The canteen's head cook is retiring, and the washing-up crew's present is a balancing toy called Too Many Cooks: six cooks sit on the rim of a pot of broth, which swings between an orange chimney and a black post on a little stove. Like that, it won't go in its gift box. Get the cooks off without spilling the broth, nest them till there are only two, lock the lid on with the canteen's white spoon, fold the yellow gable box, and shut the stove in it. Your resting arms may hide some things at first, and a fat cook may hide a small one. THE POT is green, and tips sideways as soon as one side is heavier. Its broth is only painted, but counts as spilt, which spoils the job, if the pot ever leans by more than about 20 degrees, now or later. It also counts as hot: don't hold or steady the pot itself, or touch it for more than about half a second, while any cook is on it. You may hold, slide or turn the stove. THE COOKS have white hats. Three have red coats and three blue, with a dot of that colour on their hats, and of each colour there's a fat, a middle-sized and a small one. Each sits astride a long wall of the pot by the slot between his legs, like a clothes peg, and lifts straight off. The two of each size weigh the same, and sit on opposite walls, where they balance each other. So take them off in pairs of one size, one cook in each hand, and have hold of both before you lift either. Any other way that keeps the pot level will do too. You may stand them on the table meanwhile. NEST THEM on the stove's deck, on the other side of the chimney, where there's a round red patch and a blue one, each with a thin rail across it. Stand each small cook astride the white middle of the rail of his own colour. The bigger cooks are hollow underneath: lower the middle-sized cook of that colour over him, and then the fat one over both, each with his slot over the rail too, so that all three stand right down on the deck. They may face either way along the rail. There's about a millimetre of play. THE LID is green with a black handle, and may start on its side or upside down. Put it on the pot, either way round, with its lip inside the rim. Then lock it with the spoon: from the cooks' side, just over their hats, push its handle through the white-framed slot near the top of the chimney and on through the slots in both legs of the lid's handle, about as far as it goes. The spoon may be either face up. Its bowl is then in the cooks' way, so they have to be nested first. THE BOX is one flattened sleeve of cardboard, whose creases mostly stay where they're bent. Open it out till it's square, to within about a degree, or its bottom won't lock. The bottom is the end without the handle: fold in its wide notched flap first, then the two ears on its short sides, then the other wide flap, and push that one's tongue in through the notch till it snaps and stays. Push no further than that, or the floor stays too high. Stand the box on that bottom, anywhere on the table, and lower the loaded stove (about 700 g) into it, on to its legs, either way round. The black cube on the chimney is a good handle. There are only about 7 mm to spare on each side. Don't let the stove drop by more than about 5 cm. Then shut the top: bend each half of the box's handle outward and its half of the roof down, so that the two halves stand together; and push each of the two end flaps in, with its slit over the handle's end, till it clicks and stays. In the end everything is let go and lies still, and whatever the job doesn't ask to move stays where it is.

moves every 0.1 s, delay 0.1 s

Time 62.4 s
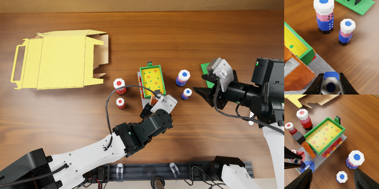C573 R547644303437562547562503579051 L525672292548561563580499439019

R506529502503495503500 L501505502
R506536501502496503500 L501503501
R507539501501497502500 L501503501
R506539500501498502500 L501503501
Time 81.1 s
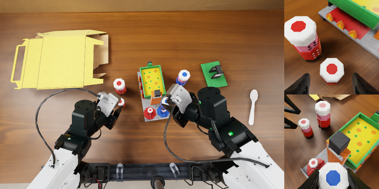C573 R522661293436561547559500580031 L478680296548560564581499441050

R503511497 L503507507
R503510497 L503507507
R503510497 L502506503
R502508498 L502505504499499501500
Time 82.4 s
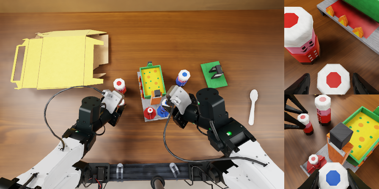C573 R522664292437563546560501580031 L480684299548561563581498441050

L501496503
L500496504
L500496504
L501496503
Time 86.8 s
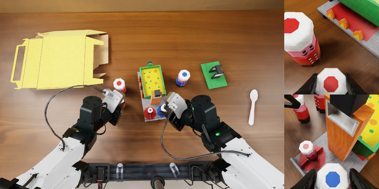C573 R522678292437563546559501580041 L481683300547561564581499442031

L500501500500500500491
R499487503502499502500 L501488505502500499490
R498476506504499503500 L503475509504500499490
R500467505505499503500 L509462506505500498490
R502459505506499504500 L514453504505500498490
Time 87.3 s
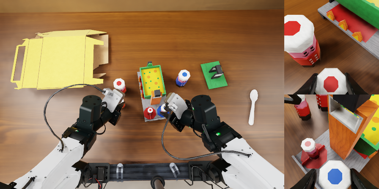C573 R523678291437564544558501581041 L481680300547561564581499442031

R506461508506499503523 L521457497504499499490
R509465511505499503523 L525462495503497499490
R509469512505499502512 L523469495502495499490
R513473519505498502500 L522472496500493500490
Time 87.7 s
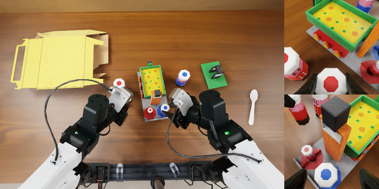C573 R526670293437562546559501581063 L490668297552558563577500437031

R518476526504498502500 L523472496500492501490
R518480528503498501500 L523473497501492500490
R518486528503496501500 L523473498501491500490
R520487530504496501500 L522476497500491501490
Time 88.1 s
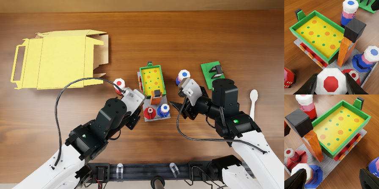C573 R533666302437562547561501579064 L502659293552559562577500436031

R520489530504496501500 L521476497500492501490
R520495529504496501500 L517483500501492500490
R519501529504496501500 L512491502501492501490
R518504527503497501500 L509498502500492502490
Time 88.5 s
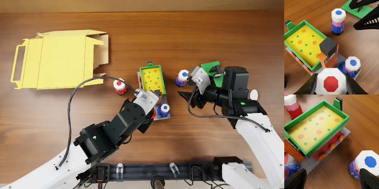C573 R540667311437562547561501579064 L509654290551560562577500437031

R511498519504497501500 L504498503501493502490
R508497517504497501500 L500500505501494501490
R508498516503497501500 L497502506501494501490
R509501516 L498505506501495501490
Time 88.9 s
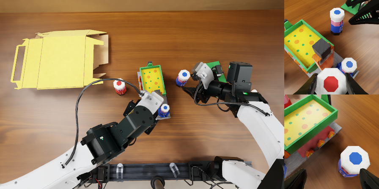C573 R545671317436562546560502580064 L511655290548561563579501439031

R508500514 L498506506501496501490
R506498513 L498507505500496501490
R506496513 L496510504500496502490
R506496512502500501500 L496511503500496502490
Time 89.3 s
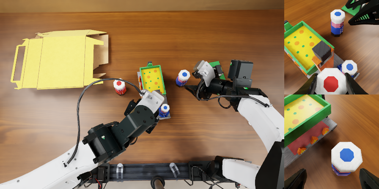C573 R547674319436562545559502581064 L512655290548560564579501439031

R506496511 L495511503500497503490
R505497511 L494514502499497503490
R505496511 L494514502499497504490
R503495509 L494513502499497503490
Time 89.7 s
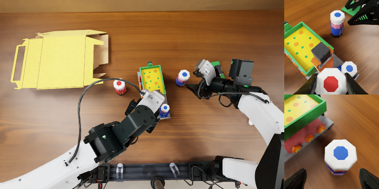C573 R549676321436563545559502581064 L513655291549559564579501439031

R502492508 L494512502499497503490
R502492507 L494511502500497503490
R502492507 L494510501500497503490
R502492506 L494511501499497503490
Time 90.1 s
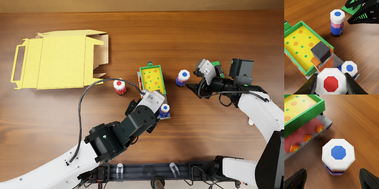C573 R549676321436562545559502581064 L513656291548560564579501439031

R501492506 L495508502499497503490
R501494504 L496505502500498502490
R500497502 L497502501
L498501500
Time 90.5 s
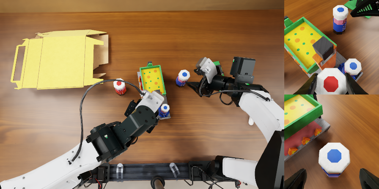C573 R549674322436561546559501581064 L512658291546561565580502441031

hold
hold
hold
R497503501498500499500 L498505498499500501490
R493506502 L496511497498500502490
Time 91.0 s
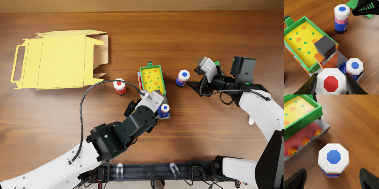C573 R549674323435561546559501581064 L511658291545561565581503441031

R490510505 L496512497
R490512507 L498509498
R490512504497501498500 L501504500
R492511504497502498500 L503501501501499498490
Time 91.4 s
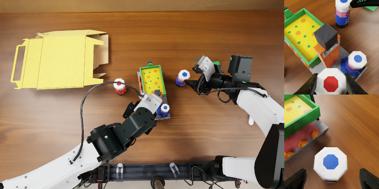C573 R548676325435561546558501581064 L510662290544563564581504441031

R492508505 L504499502
R493508505499501499500 L503500502
R492508504 L503500501
R492508504 L503499501
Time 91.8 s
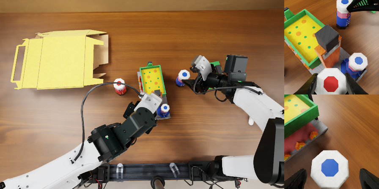C573 R546678327436561546559501581064 L510662291543563565582503442031

R491508504499501500500 L503498501
R493506503 L503498501
R495505500 L503498500
R496504498 L502498500
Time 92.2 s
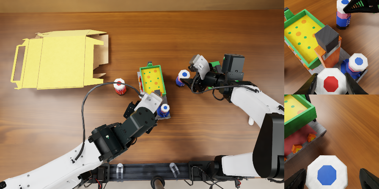C573 R545679328435560547559501581064 L510662291543562565582503443031

R496504499 L502498500
R496504499 L502498500
R496504499 L502498500
R497504498
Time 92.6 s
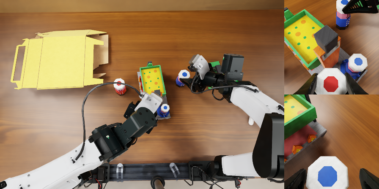C573 R544679328435560547559501581064 L510662291543562565582503442031

R499504498 L501498501
R500503498 L501498501
R500503498 L501498501
R500503498 L501498501
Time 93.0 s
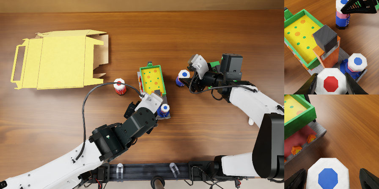C573 R544679328436561547560501580064 L511662291543563565582503442031

R499502497 L500498501
R499502497 L500498501
R500502498 L500498501
R500502498 L500498501
R500502498 L500498501
R500502498 L501498500
L501498500
L500498501
L500498501
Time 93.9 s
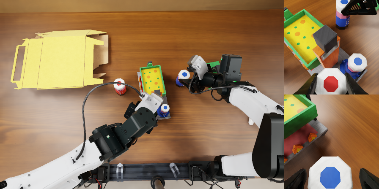C573 R544680328436561546559501580064 L511662291544562565582503442031

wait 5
L501501499
L501502499
L502504500500501499490
L501507499
L500512498
L498519496498501502490
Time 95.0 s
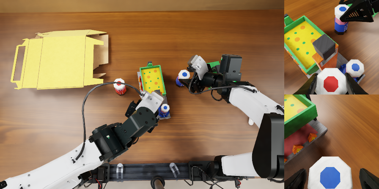C573 R544680328436561546559501580064 L512660292546559567582501442031

L496523496497501503490
L494528494496501504490
L494527493496501505490
L495527493496502504490
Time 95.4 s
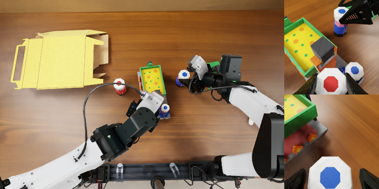C573 R544680328436561546559501580064 L513661292546558567582501442031

L495526494497501504490
L494527493497501504490
L494528493496502505490
L493528493496501505490
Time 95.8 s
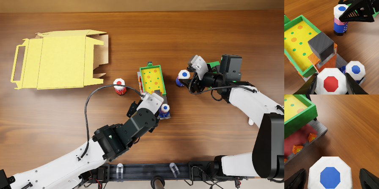C573 R544680328436561546559501580064 L513663293547557567582501442031

L493529492496501505490
L492533491495501506490
L490536492495501507490
L489538491494501508490
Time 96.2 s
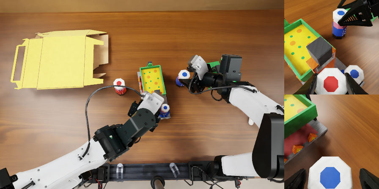C573 R544680328436561546559501580064 L514662293549554568582499442031

L488541489493501509490
L487544488493501509490
L486545488493501510490
L485548487492502511490
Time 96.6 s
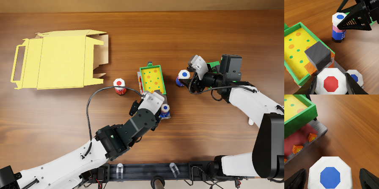C573 R544680328436561546559501580064 L515662294550551570582498443031

L484551486491502511490
L500500500500500500490
L500500500
L499502499
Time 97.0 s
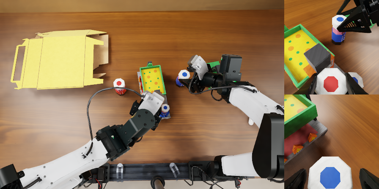C573 R544680328436561546559501580064 L516662295550550571582498443031

L499503499
L499503499
L499503499
L499503499
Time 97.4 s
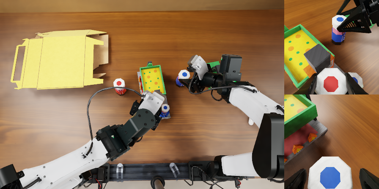C573 R544680328436561546559501580064 L516662295550550570582498443031

R505494495501499501500 L500503499
R511490490 L500503499
R512486476500498502500 L500502499
R514480468502499501500
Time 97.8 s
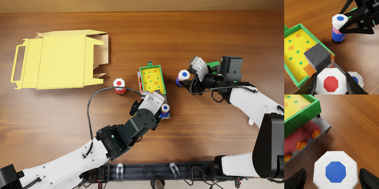C573 R545681325435563543559506580064 L516662295550551570582498443031

R509478473504498501500
R503478473506497501500
R499479468506497501500
R498481470505498501500
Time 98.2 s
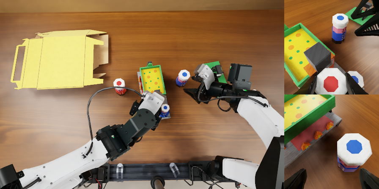C573 R547677314434562542558508581064 L516662295550551570582498443031

R494484470506498502500
R490490468504497502500
R488493467502497503500
R488495467502498503500
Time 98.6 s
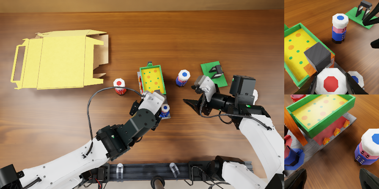C573 R545673303432559543557506582064 L516662295550551570582498443031

R487499467502498503500
R489500472
R491502477501499502500
R492503480502499501500
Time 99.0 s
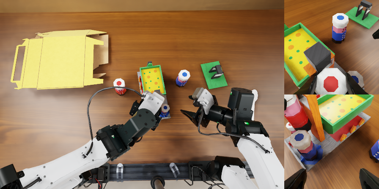C573 R542674294430557543555505583064 L516663295550551570582498443031

R493504481
R496501489
R497501491501501500500
R497502491
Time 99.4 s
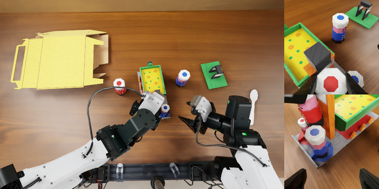C573 R540675288429556543554504584064 L516663295550551570582498443031

R497502491502501500500
R499503492
R499503493
R499502493
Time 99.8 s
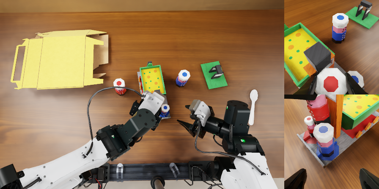C573 R539676285428554544554504584064 L516663295550551570582498443031

R499502494501501498500
R500502496
R501502499
R502502500
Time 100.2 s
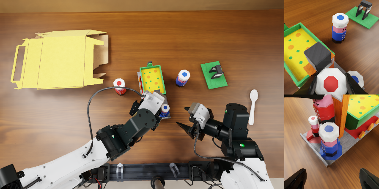C573 R538676283428554544554502584064 L516663295550551570582498443031

R502502500
R501502500
hold
hold
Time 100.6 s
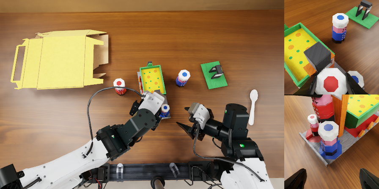C573 R538676283429554545555502584064 L516663295550551570582498443031

hold
hold
hold
hold
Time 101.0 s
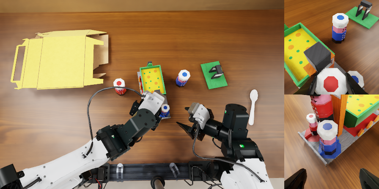C573 R538677283430555545555502583064 L516663295550551570582498443031

L501493500501500498490
L502486501502500497490
L501479500502500497490
L501473499502500497490
L495473497500502500490
L489477496497503503490
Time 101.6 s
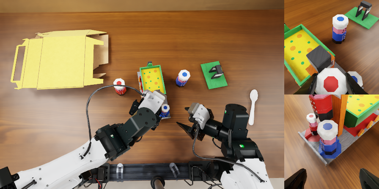C573 R538677283430555545555502583064 L515660294549553569582499443031

L489488494496503504490
L492494496497502502490
L495499497498501502490
L496500498
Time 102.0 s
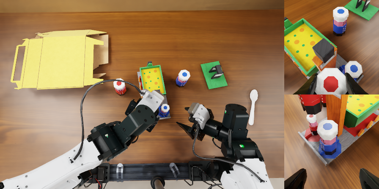C573 R538677283430555545555502583064 L512659292547560564580501440031

L498499500
L498501500
L497504499501499499490
L496508499
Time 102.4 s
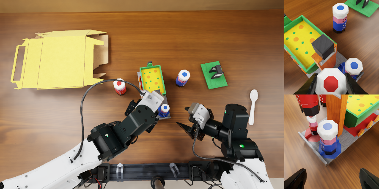C573 R538677283430555545555502583064 L512659292547561564580501440031

L496511498
L495511497
L495510497
L495509498
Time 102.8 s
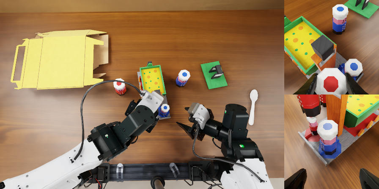C573 R538677283430555545555502583064 L512660292547560564580501440031

L495508498
L496508498
L496506498
L498502499
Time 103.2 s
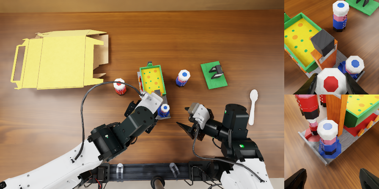C573 R538677283430555545555502583064 L511661291547561564580502440031

hold
L499498501
L499498501
L499498501
hold
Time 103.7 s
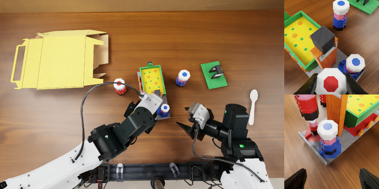C573 R538677283430555545555502583064 L511662291547561564580502440031

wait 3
L498502499499499501490
L497505498
L496507498499500502490
L495509498
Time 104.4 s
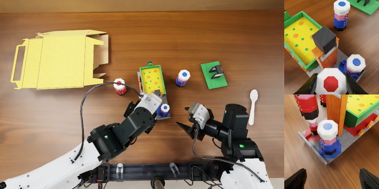C573 R538677283430555545555502583064 L511662291546561564580501441031

L496508498
L497509498499500502490
L497509498
L498509499
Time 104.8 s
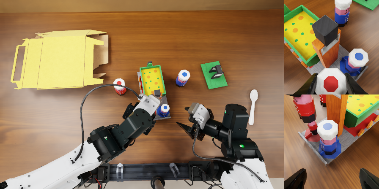C573 R538677283430555545555502583064 L509665290545562564580502441031

L499511499
L499510499499500502490
L500507501
L502503502499500501490
